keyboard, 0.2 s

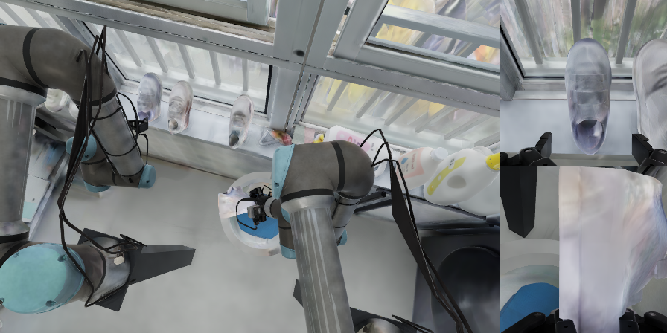R 1 1163 174, -47 85 23, -15 -34 93, 42. L -437 969 472, 16 73 67, 97 2 -25, 87. Camera 1097, 0 96 27, 100 0 0

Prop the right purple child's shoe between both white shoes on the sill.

R> a9 r27 i8 q9 x40
